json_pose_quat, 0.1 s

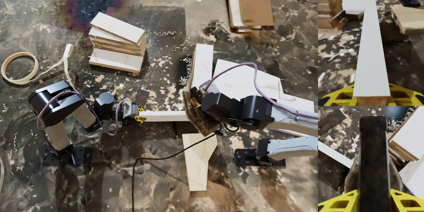R 145 -146 206, 53 33 -78, 54 -84 1, 26. L 161 85 43, 3 -96 -29, -100 -3 -1, 16. Camera -179 6 962, 39 1 -92, 1 -100 -1
{"right": {"position": [0.145, -0.146, 0.206], "rotation": [0.090, -0.904, -0.269, -0.319], "gripper": 0.026}, "left": {"position": [0.161, 0.085, 0.043], "rotation": [0.413, 0.575, -0.562, 0.427], "gripper": 0.016}}

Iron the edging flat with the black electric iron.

{"right": {"position": [0.129, -0.144, 0.216], "rotation": [0.089, -0.906, -0.261, -0.322], "gripper": 0.000}, "left": {"position": [0.162, 0.085, 0.043], "rotation": [0.413, 0.576, -0.562, 0.427], "gripper": 0.000}}
